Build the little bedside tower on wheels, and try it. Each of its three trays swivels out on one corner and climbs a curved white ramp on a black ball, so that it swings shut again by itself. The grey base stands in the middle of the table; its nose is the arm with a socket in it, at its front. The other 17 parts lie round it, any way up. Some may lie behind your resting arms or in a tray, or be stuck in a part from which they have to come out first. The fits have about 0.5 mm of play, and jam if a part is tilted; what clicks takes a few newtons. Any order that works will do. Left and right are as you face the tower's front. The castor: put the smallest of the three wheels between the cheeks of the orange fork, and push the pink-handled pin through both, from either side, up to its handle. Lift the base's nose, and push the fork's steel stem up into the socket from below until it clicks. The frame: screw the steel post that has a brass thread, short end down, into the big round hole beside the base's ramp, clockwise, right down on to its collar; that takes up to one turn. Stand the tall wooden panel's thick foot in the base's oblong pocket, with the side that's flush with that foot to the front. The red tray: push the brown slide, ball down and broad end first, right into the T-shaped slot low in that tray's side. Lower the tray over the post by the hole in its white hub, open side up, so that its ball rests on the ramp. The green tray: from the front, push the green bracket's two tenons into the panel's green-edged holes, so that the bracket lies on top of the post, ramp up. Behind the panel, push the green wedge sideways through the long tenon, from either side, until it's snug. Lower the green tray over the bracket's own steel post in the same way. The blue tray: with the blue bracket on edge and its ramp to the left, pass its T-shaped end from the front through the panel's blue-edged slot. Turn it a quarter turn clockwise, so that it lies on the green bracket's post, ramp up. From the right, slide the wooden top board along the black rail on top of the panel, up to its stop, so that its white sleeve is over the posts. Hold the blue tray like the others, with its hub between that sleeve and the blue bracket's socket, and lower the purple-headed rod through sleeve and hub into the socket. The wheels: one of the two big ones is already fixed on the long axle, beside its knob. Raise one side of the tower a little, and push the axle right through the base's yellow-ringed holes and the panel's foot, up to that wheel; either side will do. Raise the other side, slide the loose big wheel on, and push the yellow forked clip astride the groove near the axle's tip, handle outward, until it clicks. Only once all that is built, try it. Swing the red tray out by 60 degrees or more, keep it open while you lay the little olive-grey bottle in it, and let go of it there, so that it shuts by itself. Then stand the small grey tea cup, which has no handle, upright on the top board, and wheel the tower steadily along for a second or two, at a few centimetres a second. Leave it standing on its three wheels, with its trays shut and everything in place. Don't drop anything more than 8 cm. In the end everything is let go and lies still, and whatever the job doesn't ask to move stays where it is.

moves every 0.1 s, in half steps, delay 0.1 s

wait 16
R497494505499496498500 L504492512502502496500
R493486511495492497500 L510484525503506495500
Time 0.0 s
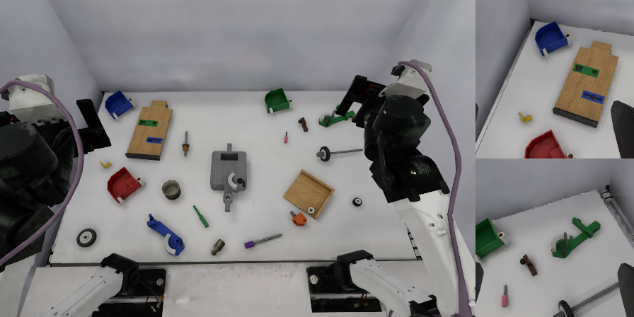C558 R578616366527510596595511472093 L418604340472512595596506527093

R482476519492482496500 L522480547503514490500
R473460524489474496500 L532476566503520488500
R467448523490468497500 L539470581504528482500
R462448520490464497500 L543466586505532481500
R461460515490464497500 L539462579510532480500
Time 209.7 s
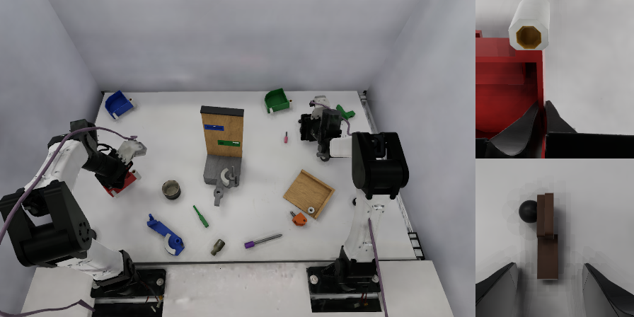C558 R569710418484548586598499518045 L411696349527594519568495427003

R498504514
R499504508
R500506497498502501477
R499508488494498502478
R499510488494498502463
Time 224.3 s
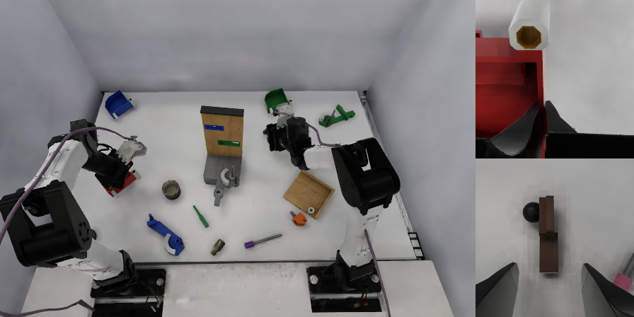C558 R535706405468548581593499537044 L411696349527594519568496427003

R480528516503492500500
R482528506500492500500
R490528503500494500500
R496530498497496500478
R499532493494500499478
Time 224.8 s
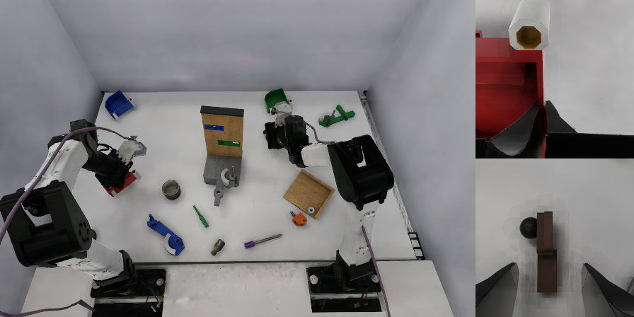C558 R534707408467548582593499538041 L411696349527594519568496427003

R499532493494500499463
R499532493494500499477
R499532493494498499487
R499532493
R499532493
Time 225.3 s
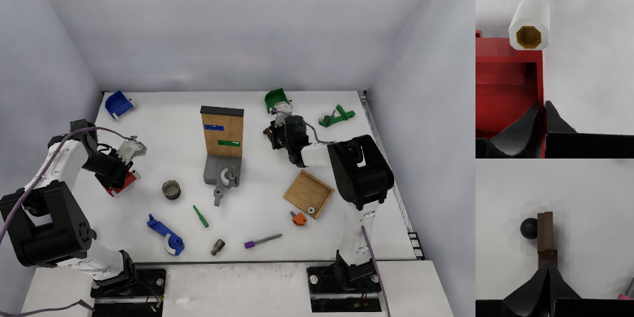C558 R534707408467548582593499538000 L411696349527594519568496427003

R498532491
R495504494497496500500
R492474496500492500500
R491458495499492498500
R492442493500494500500
R493434495
R494440492
R495470491496494498500
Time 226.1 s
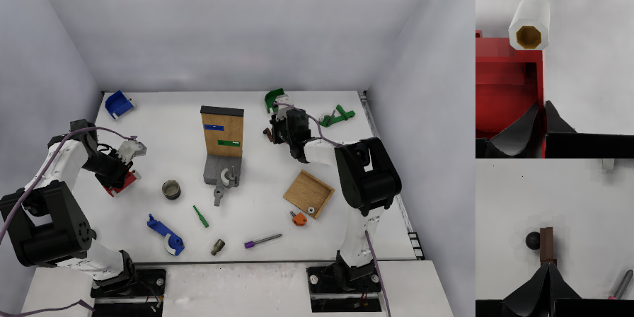C558 R534698408467546582593499538000 L411696349527594519568496427003

R497494490493494498500
R499516488493496498500
R499528488493498498500
R500528490493498498500
R503534490493500498500
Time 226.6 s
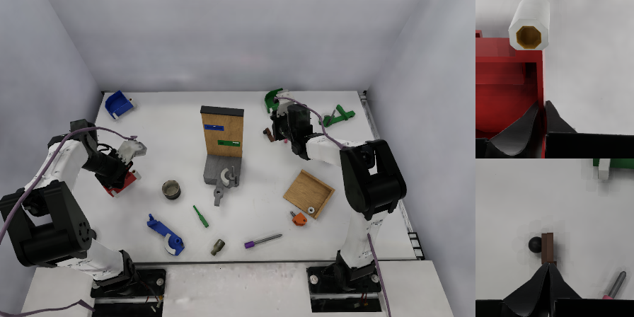C558 R534694408467547582593499538000 L411696349527594519568496427003

R500534490493500498500
R500532490493500498500
R500532490493500498500
R503532490493500498500
R503532490493500498500
R503532490493500498500
R504532492493500498500
R503532490493500498500
R503532490493500498500
R504532492493500498500
R504532492493500498500
R503532490493500498500
R503532490493500498500
R515554473492500499532
R527572456489500499532
R533586446487500500527
R527568453490500500500
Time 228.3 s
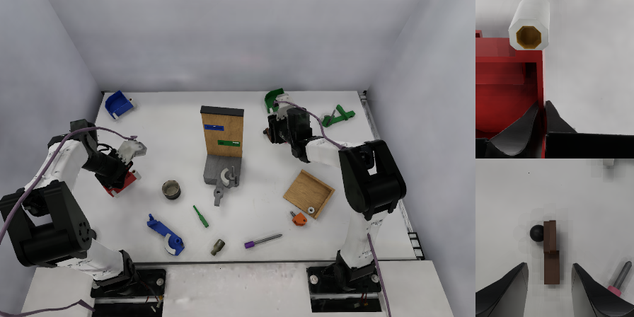C558 R535699405467550580593499538031 L411696349527594519568496427003

R522540467
R519524472
R518524468
R516522469
R514512482
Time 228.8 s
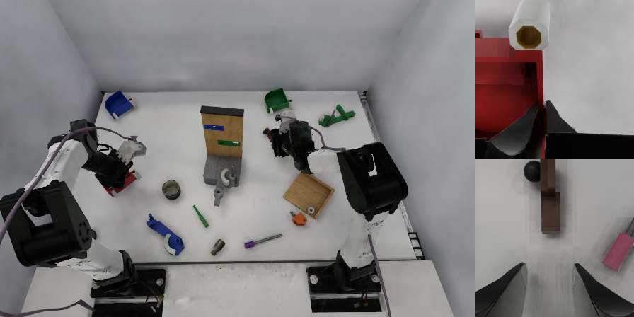C558 R538707397469554578593500537032 L411696349527594519568496427003

R510506490
R500490503505498503500
R491478507508498504500
R491480507507498502500
R492482506507498502500
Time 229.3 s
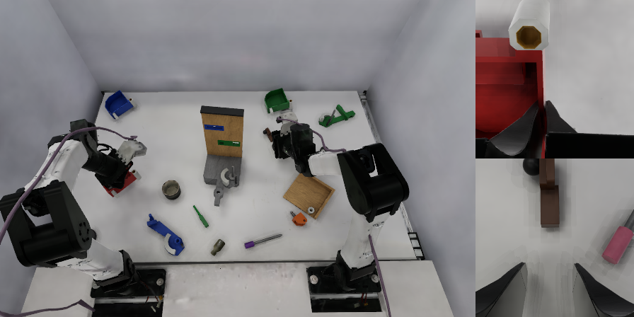C558 R538707397468552579593500537032 L411696349527594519568496427003

R495486507505498503500
R495490504
R495492504
R495492504
R495492504
R495492504
R495492504
R497492505
R498492504
R498492504
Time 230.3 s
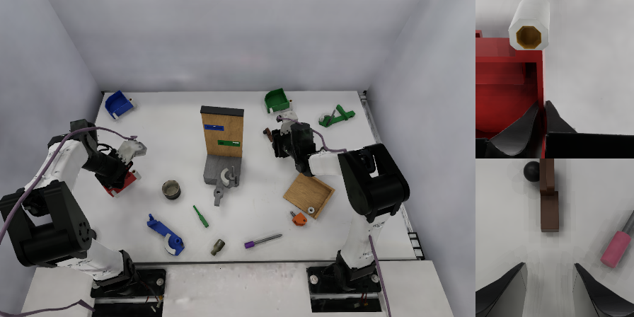C558 R538706397468551580593500537032 L411696349527594519568496427003

R498494504
R498494504
R498494504
R498494504
R498494504
R497494502
R498496501
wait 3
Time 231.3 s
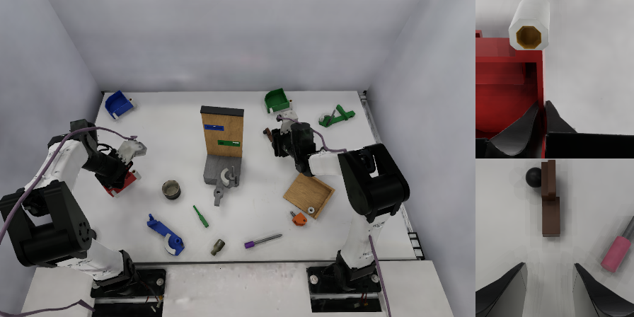C558 R538705398467550580593500538032 L411696349527594519568496427003

R502496499500500500512
R500490500500500500512
R500492500500500500509
R500494497
hold
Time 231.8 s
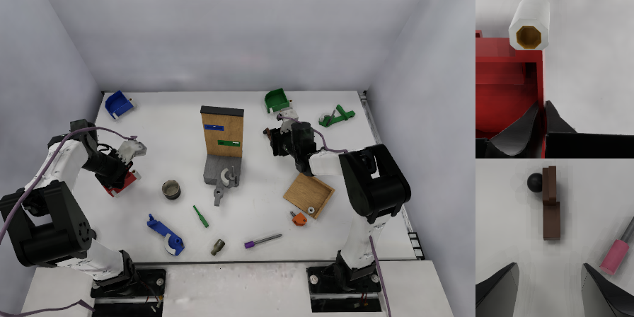C558 R537704398467549581593500538044 L411696349527594519568496427003

R502504496
R502506496
R502506496
R500506497
R500506497
R502506496
R502506496
R502506496
R500506497
R502506496
R498528507492498496500
R495550517488498494500
R490554529489498496500
R488564533491498495500
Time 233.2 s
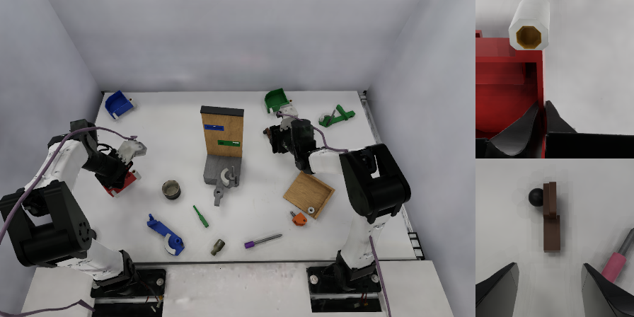C558 R536702401466547582592500538044 L411696349527594519568496427003

R492570522489498496500
R492560519492498496500
R496548518493500495500
R500542516495502494500
R503538510495504494500
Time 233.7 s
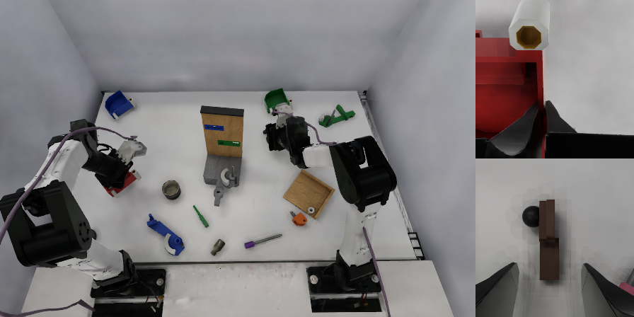C558 R535707406466549581592500539044 L411696349527594519568496427003

R505538503495504494500
R502528496495500497478
R499516496497498500478
R499516496496498498463
R499518496498498497477
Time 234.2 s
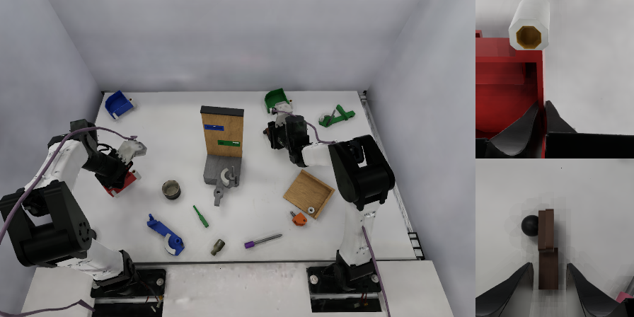C558 R534707407466548581592500539023 L411696349527594519568496427003

R499518496498500497487
R500518497
R500518497
R500518497
R505504496496502495500
R509490495495504494500
R509474495495504494500
R508456494495502494500
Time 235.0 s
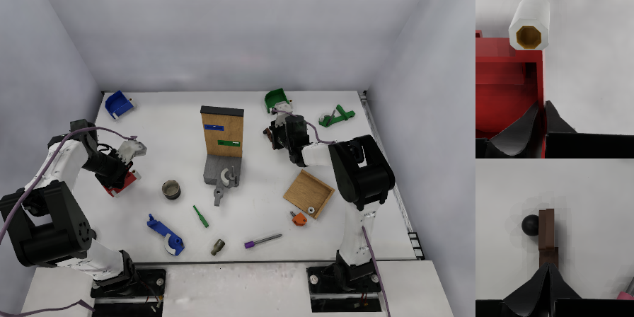C558 R534707407466549580592500539000 L411696349527594519568496427003

R508444497
R506442495
R508466494496502495500
R508492491493502495500
R504508492493500495500
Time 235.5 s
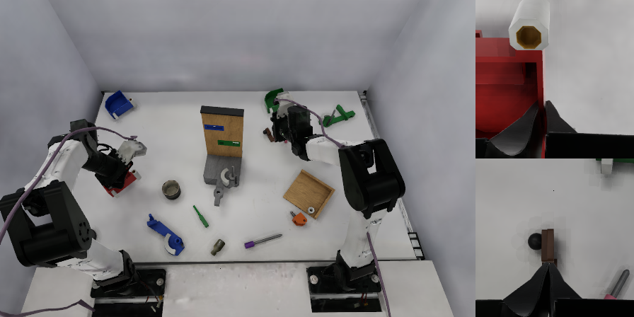C558 R534696408466547581592500538000 L411696349527594519568496427003

R499510493496498498500
R498506494
R499506496
R499506496
R499506496
R502506496
R501506494
R499506496
R499506496
R500506497
R501506494
R500506497
R499506496
R499506496
R511526476495500497532
R519542460493500498532
R526556446492498496527
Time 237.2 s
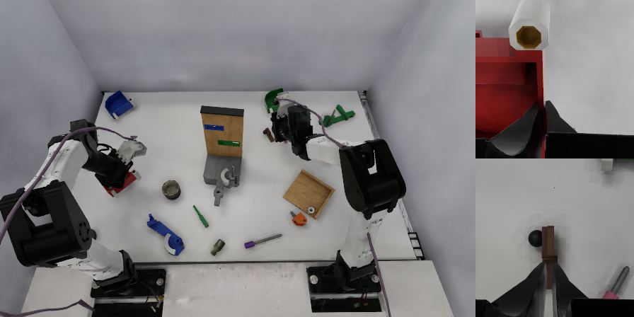C558 R534697407466549581592500538018 L411696349527594519568496427003

R522548454495498497500
R516534462
R518520471
R518518468
R518518471
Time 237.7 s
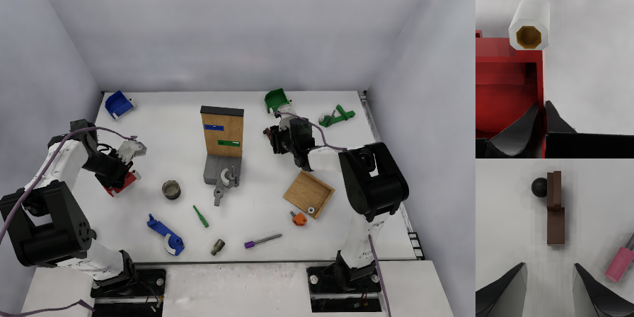C558 R536704399466552578592501539032 L411696349527594519568496427003

R517514479
R514512486
R513508490
R504498499
R501488507504500499500
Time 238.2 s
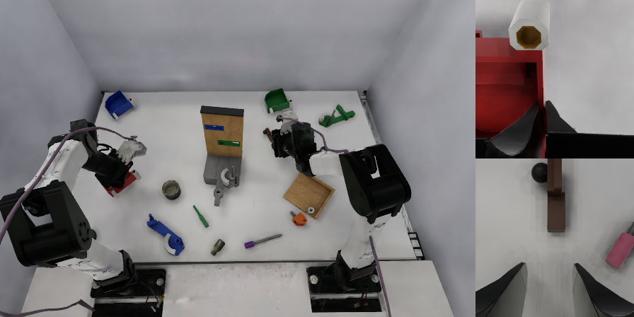C558 R537705397466551579592501539032 L411696349527594519568496427003

R499488506
R501488507
R502488506
R502488506
R501490504
R501490504
R502490506
R504490505
R504490505
R502490506
R502490506
R502490506
R502490506
R502490506504500499512
R501490504502500499512
R502492503502500499509
R502494503
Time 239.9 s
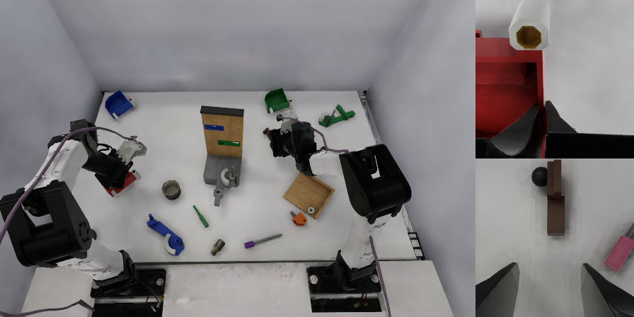C558 R537704397466550579592501539043 L411696349527594519568496427003

hold
hold
hold
hold
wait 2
R500522510
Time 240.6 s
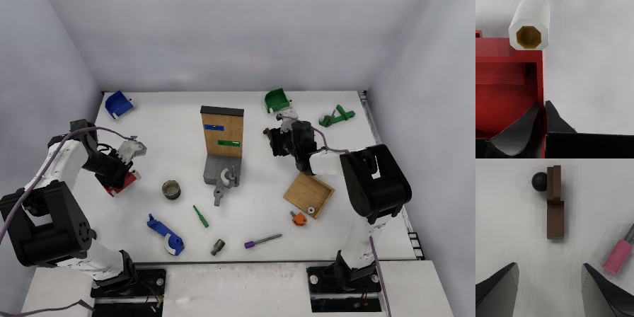C558 R537704398465549580592500540044 L411696349527594519568496427003

R496544521500502497500
R489552531
R483566534500500500500
R482562529
R484548531
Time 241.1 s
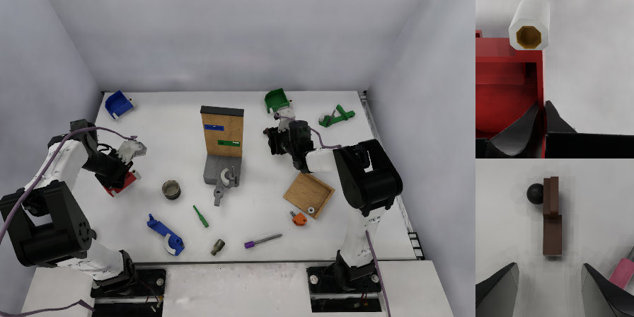C558 R536708402465549580592500540044 L411696349527594519568496427003

R487532528
R487528523500504503500
R490530510
R494534502
R497524500497502500479
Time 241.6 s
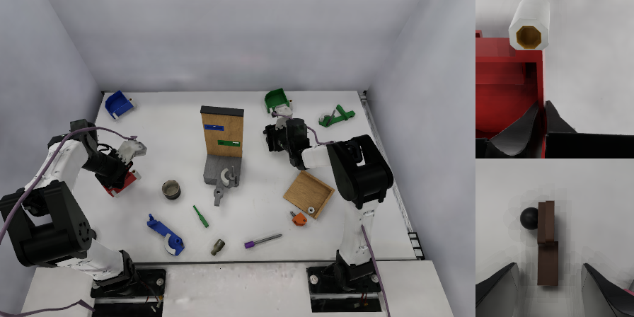C558 R534709407465547581592499539044 L411696349527594519568496427003

R500514500499502498479
R500514500499502498462
R500514500499502498476
R500514500498502501487
R500514500498502501489
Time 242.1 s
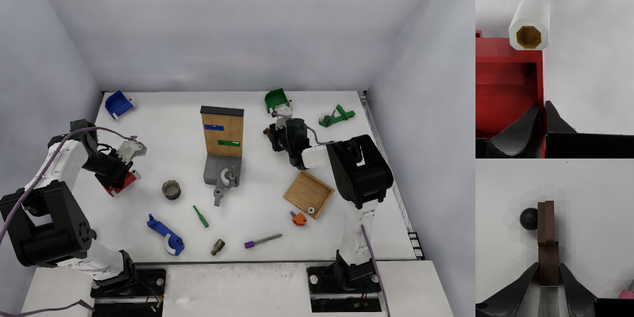C558 R535709407466547581592499539013 L411696349527594519568496427003

R500514500498502501489
R500514500500502500489
R496498495497502500490
R492482493496502501490
R492466493
R491450492
R494436492
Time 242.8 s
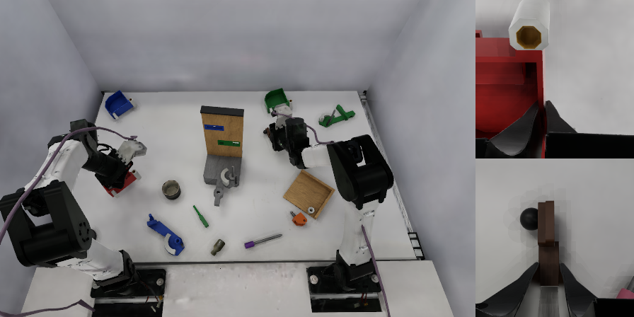C558 R535708407466548581592499539013 L411696349527594519568496427003

R495430494
R495454491
R495478491
R501498492
R503504495494500499490
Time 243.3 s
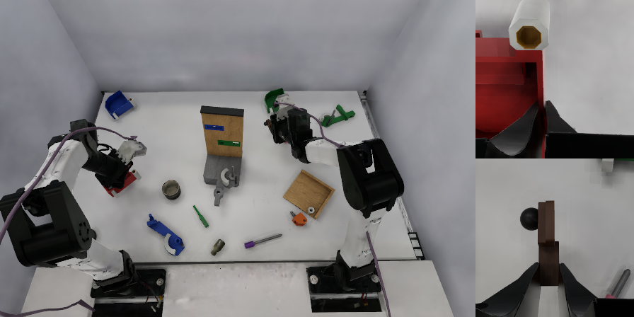C558 R534698408466546582592499539013 L411696349527594519568496427003

hold
hold
hold
R498498497
hold
hold
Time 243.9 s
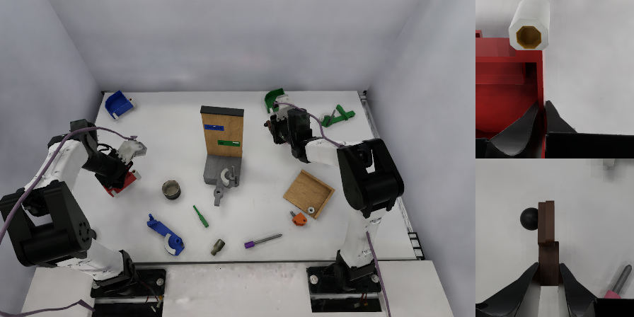C558 R534699407466548581592499539013 L411696349527594519568496427003

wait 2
R500496500
R500494500
R500494500
R500494500
R500494500
R500496500
R498496501
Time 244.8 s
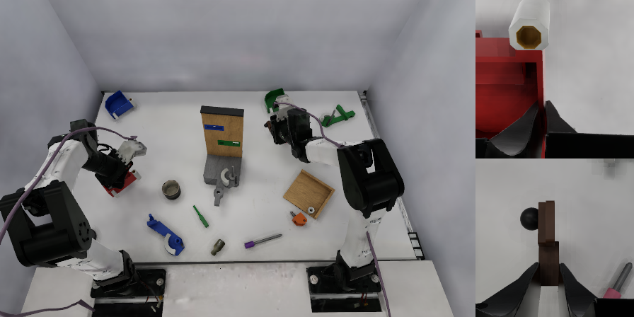C558 R534699407466548581592499539013 L411696349527594519568496427003

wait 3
R498478491511490494490 L514496499500504500498
R499456483520478487490 L526490497502506499498
R499438473528470481490 L553478496502512499498
R498436466531464475490 L571468493503514500498
R500464472524472479490 L559466491503510500498
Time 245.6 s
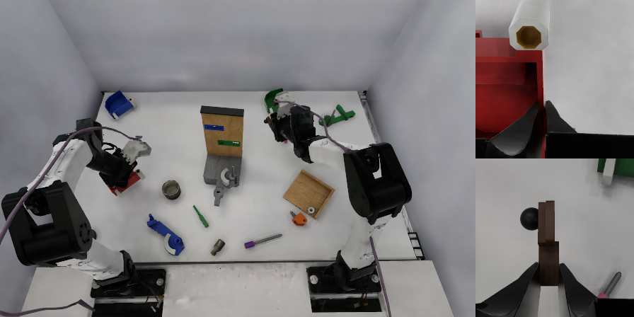C558 R534690405462543582589492546013 L416695350528594518564496423003

R500482474520474480490 L561462487503508500498
R505494473517476479490 L563460486500508500498
R506494469518474478490 L574456487501510502498
R507496477515480483490 L557462491503508500498
R505488478519480485490 L552456495504506502498
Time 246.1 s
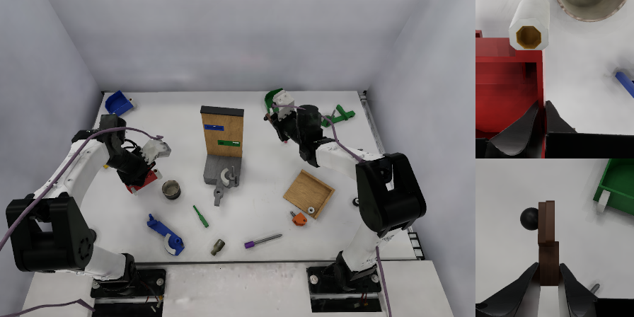C558 R533681402453536581579477556013 L430691348531594516554496416003

R503488478520480484490 L553454496504506502498
R503488472521478481490 L570448495505510503498
R503494478516484485490 L556456497506508501498
R503490478520482484490 L551456493506506501498
R503492475520482484490 L552454495504504502498
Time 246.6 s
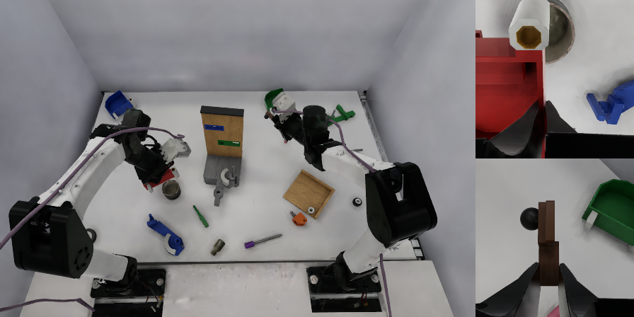C558 R533674398447530580571464561013 L443685347532594514546497411003

R504492469522480480490 L570446495507510502498
R504498479518484484490 L556456497507508502498
R504492479520484484490 L552462498504506502498
R504494476520482484490 L550464496502504503498
R504496469524480481490 L567456498502508503498
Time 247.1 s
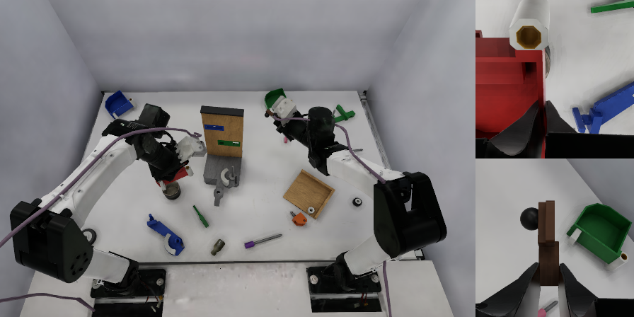C558 R533668395442525578562451561013 L455679346534593514539500408003

R501500476519484485490 L554466501502508503498
R501496476520484484490 L551470500501506504498
R500496474520484484490 L552472498501506504498
R501498469524482481490 L568464500504510505498
R501504476517486486490 L554470498502508503498
